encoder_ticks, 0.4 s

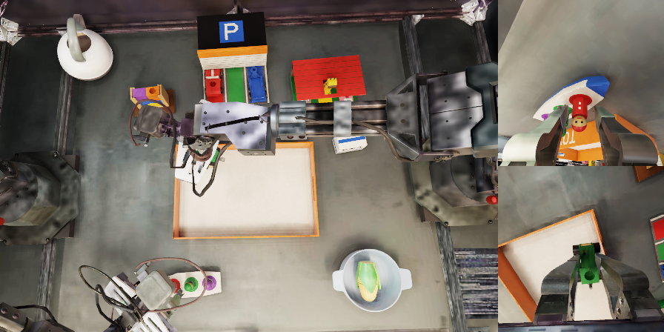R joints -6 36 -22 -3 62 13, 69 91 85, 8 22 -97, 95 -32 0, 20. L joints -50 15 27 40 56 -120, -199 158 37, 34 -39 -86, 71 70 -4, 31. Camera -108 -17 725, 22 1 -98, -4 -100 -2
1980,2454,1799,2017,2757,2198,20,1476,2222,2361,2499,2685,688,31

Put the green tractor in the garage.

1928,2407,1787,1971,2812,2376,10,1476,2222,2361,2499,2685,688,31
